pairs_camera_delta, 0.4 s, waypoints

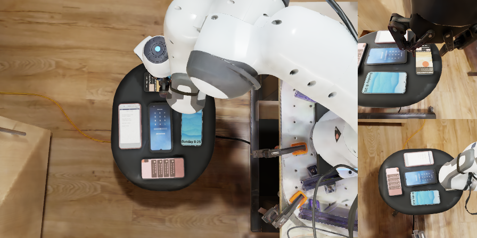R -42 -136 1284, 2 10 100, 1 -100 10, 81. Camera 856, 0 -12 -99

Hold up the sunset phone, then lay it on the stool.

position x=-7 y=+6 z=+0 rotation rx=-1.3 ry=-1.1 rz=-0.4 grip=+1
